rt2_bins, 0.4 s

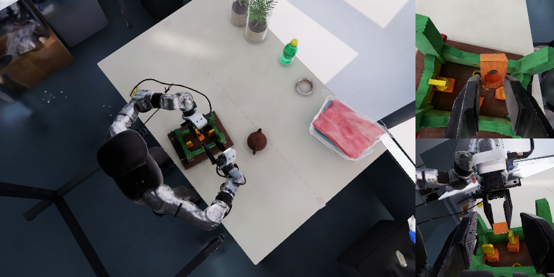R 274 -72 173, 7 100 5, 94 -4 -34, 45. L 267 0 118, -12 -70 -71, -99 0 17, 24. Camera 107 -282 1257, 15 21 -97, 79 -61 -1

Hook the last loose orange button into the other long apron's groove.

0 128 143 130 133 130 129 111 127 131 151 44 154 146 255
